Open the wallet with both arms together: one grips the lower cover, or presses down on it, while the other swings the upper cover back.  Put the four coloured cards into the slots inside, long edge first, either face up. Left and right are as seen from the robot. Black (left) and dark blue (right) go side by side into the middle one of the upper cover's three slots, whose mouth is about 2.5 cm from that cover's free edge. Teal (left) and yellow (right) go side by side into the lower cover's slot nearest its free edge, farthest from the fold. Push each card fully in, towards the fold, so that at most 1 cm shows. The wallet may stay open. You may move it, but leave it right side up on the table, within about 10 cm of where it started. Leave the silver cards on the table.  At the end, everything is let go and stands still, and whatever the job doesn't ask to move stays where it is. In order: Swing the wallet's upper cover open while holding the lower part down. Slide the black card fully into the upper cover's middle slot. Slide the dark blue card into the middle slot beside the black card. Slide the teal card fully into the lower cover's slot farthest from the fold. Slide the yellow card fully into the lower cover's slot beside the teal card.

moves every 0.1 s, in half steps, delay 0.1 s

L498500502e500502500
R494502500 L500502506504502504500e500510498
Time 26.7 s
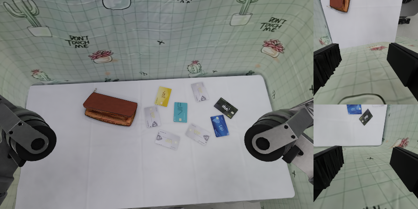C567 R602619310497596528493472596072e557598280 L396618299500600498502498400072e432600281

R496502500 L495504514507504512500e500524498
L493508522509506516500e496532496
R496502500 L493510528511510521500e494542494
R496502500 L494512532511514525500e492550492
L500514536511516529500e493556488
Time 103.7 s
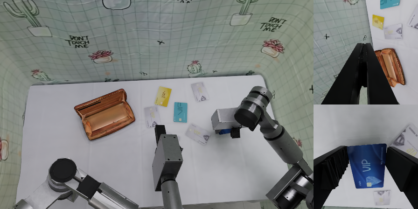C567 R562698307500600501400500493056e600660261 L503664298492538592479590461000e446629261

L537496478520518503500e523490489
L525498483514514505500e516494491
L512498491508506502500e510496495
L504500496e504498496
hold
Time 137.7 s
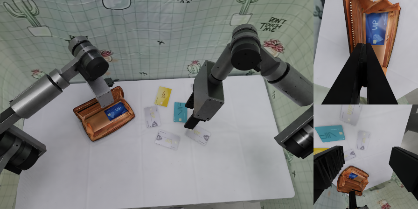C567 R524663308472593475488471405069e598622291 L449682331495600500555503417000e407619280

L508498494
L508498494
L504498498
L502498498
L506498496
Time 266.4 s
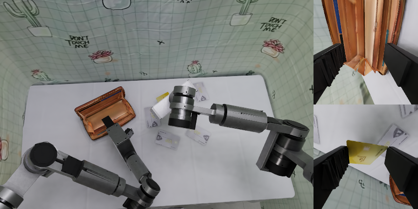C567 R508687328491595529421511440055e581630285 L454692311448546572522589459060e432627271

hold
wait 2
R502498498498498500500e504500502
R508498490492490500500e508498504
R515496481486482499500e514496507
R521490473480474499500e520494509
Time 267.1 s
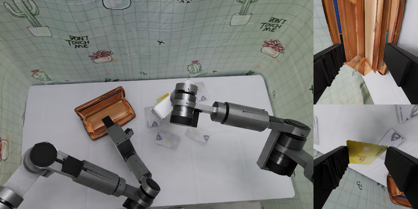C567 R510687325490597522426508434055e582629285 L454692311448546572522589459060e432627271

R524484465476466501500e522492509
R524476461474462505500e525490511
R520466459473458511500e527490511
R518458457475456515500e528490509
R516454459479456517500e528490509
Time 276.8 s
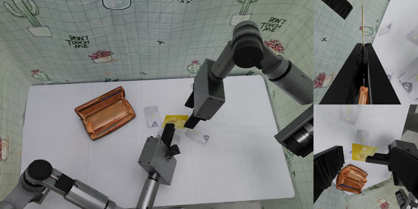C567 R523661308472593475489471405070e597621291 L509675305529522593540586467001e424642263

L479524517490488507500e514486507
L473530521488482509500e520482507
L467532522487480513500e526478507
L461532520485478515500e526474509
L453532516483476515500e528472509
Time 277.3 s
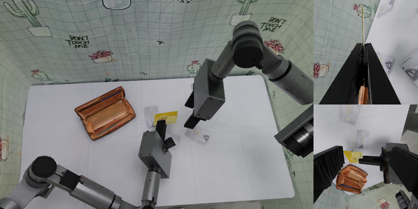C567 R523661308472593475489471405070e597621291 L500684311510536593536585463001e429638265

L449528511483474515500e528470507
L448524505483472517500e530470505
L448520499483472517500e530470505
L448514493483474515500e526468505
L449508487485474515500e524468505
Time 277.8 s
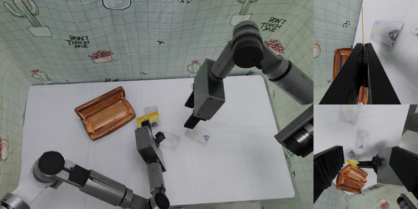C567 R523661308472593475489471405070e597621291 L485691311479551583533584457001e437630266

L453504484485476513500e524472503
L459500480487478511500e520474503
L465498480489480511500e520478501
L473498483492486510500e514482501
L481496487494490506500e508486500
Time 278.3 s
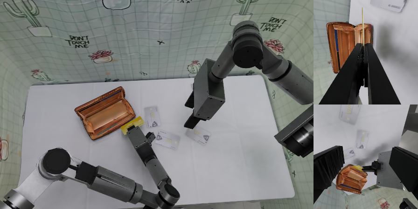C567 R523661308472593475489471405070e597621291 L474692306457557570532582453001e442624267

L488498491496494502500e504492500
Le502496500
hold
hold
hold
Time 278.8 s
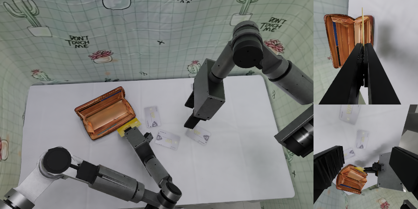C567 R523661308472593475489471405070e597621291 L472691305455557568533582453001e442622267

hold
L500510506500504500500
L499520512500508500500
L499520512500510500500
L498518510500508500500
L498516510500506500500
L498514508500508500500
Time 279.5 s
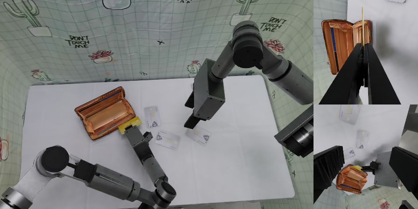C567 R523661308472593475489471405070e597621291 L473695308460556572530582452001e441623268

L498512506500506500500
L498512506
L500510506502502500500
L500510506
L498510506500502500500
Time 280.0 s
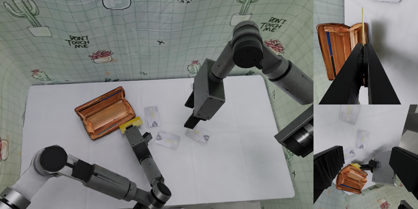C567 R523661308472593475489471405070e597621291 L473698310463556574528583451001e439624268

L498508504
L498508504500502500500
L498508504
L498506504500502500500
hold
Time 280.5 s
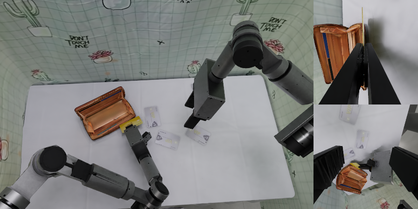C567 R523661308472593475489471405070e597621291 L472700311464556575528583451001e438625269

L498500504
L498500504
L498500504
L498500504
L498500504
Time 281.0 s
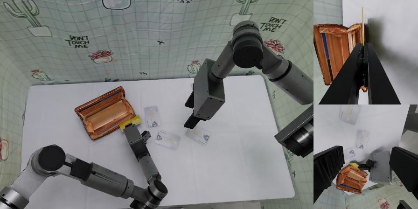C567 R523661308472593475489471405070e597621291 L472700312464556575528583451001e438625269

L498500504
L498498504
L498498504
L498500504e490508502
L498500504e490508502
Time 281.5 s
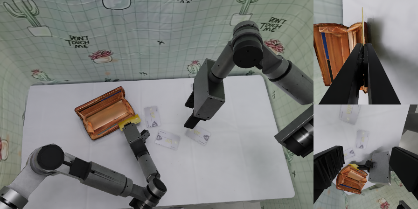C567 R523661308472593475489471405070e597621291 L472700313465556575527583451001e437625269

L496502504
L496500504
hold
hold
hold
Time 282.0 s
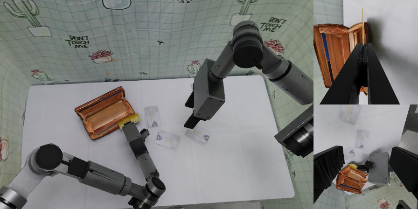C567 R523661308472593475489471405070e597621291 L471700314465556575527583451001e435625270

hold
L496500498
L490500496
L488500495
L490500496
L492500494
L492500496
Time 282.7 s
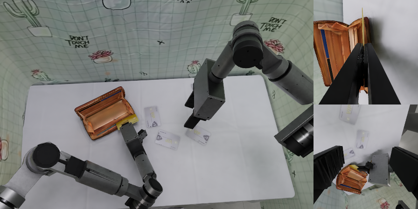C567 R523661308472593475489471405070e597621291 L468700313465556575527583450001e434625270

L496500498
L496500498
L496500496
L494500496
L494500498
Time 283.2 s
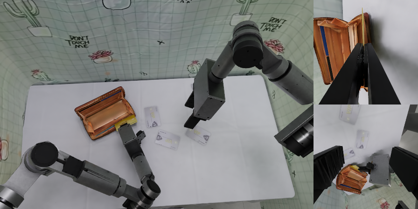C567 R523661308472593475489471405070e597621291 L467700312465556575527583450001e433626271

L496500498
L500502500500496500500
L502502502500494500500
L502500504500492500500
L504500502498492500500
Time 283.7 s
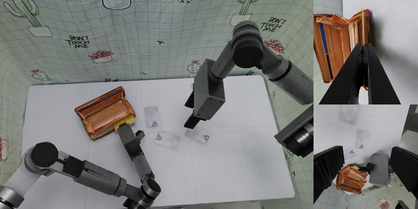C567 R523661308472593475489471405070e597621291 L466700312462556573529583452001e434626270

L504500502498492500500
L502500502500492502500
L504500502500494502500
L504502502500494500500
L504502502500492500500
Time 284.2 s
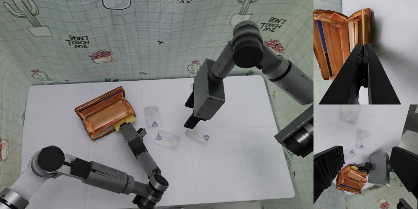C567 R523661308472593475489471405070e597621291 L467700313456556570532583454001e437626268

L502500502498494500500
hold
hold
hold
hold
L502500500500500500522
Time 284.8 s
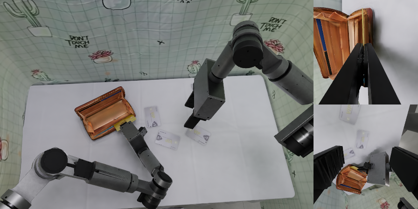C567 R523661308472593475489471405070e597621291 L467700313454557568533582454001e439627267

L500500500500500500522
hold
hold
hold
hold
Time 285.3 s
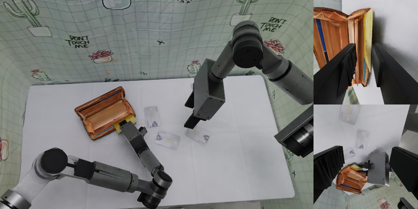C567 R523661308472593475489471405070e597621291 L467701313454557568533582454023e439627267

L504498508502502500500
L507494518504504500500
L507504512
L508516502498502502500
L500510506
L489502513500498500500
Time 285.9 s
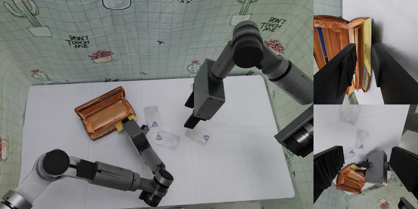C567 R523661308472593475489471405070e597621291 L469701315456556570532583453023e440627267

L498498502502498500507
L509498488500500500507
L509498484
L509498486
L509498488
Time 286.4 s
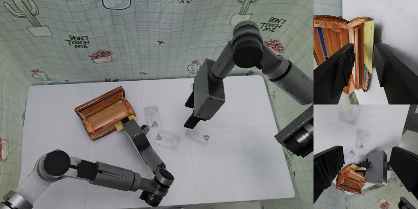C567 R523661308472593475489471405070e597621291 L470701315455556570531583453029e441627266

L506498490
L500488498506500502516
L498476506512498507516
L500480506510500504500
L500480500510500506515
